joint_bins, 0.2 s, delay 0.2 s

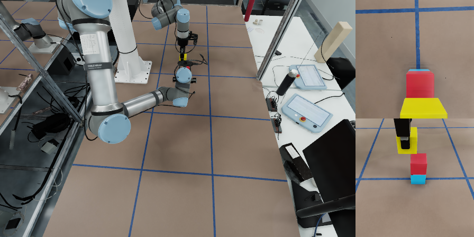R joints 46 -82 98 -24 134 -5, 412 -254 167, 1 65 -76, 100 -1 0, 87. L joints -27 -144 -96 -73 -108 -69, 384 -9 166, 0 0 -100, -2 -100 0, 51. Camera 431 -1132 1012, -4 57 -82, 100 7 -1

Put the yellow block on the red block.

128 128 128 128 128 128 255 128 128 133 122 128 128 30
